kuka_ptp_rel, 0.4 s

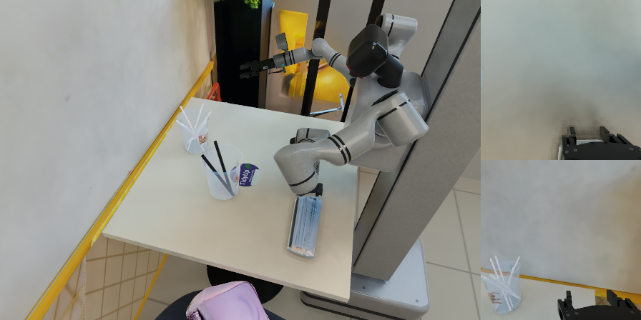R joints 9 114 -57 -86 -110 -52 122, 510 -326 199, 92 26 -30, 27 -96 -1, 64. L joints -47 -79 159 120 120 60 -190, 144 124 25, -10 -20 -98, -98 -15 13, 47. Camera 166 910 963, 20 -67 -71, -96 -28 0

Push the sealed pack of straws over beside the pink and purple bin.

L: PTP_REL {A1 8.87, A2 10.14, A3 -1.77, A4 0.79, A5 -2.96, A6 -4.34, A7 12.75}
L: GRIP(47.9)
